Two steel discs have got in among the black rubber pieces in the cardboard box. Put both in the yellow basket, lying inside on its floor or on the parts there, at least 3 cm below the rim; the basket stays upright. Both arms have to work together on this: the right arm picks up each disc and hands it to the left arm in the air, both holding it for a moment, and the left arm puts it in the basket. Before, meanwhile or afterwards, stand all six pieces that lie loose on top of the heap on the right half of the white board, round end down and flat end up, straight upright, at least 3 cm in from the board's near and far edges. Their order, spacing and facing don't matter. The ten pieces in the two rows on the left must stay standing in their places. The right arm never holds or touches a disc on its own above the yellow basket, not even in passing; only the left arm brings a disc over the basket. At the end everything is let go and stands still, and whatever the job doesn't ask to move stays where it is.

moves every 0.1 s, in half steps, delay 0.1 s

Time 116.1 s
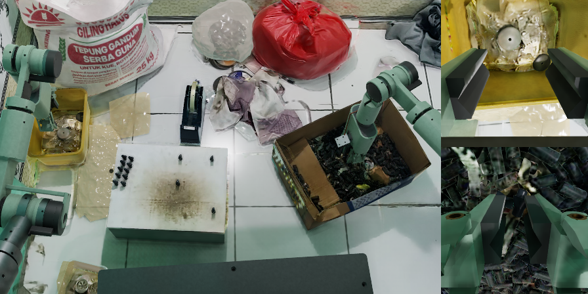C566 R592830387505600494476507597014e636731334 L389801404492599511496489599045e399734319

hold
hold
hold
R498500502
R494500506
R496500504
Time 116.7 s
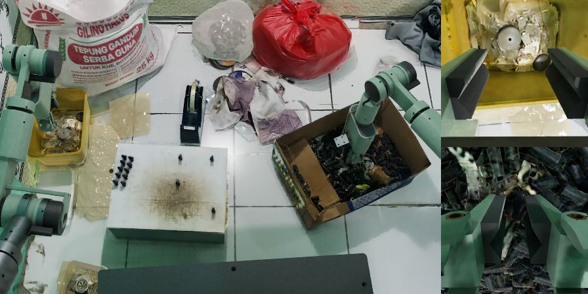C566 R592830388505600494476507597014e635731334 L389801404492599511496489599045e399734319

hold
hold
hold
R500504500
R500510498
R500508498
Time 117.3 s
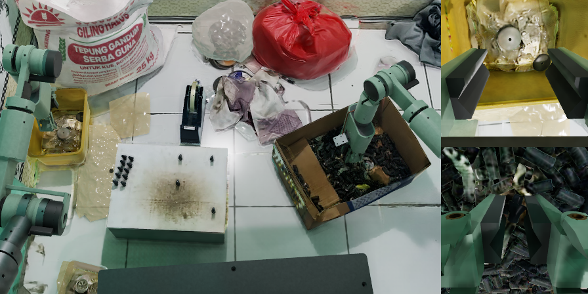C566 R591831388505600494476507597014e634731335 L389801404492599511496489599045e399734319

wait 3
R502500498
R502500496
R502502498
hold
hold
